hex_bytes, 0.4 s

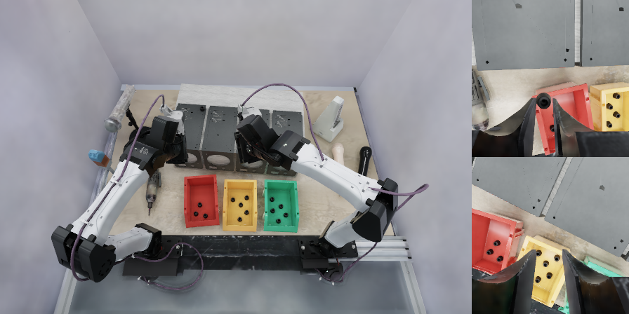R 33 739 408, -34 75 57, 92 14 37, 31. L -173 761 415, 17 77 62, 99 -13 -10, 17. Camera 970, 1 88 47, 100 -1 0

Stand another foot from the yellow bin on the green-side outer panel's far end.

54378184479881B857A17A446FB9717CD7FC7F8DED
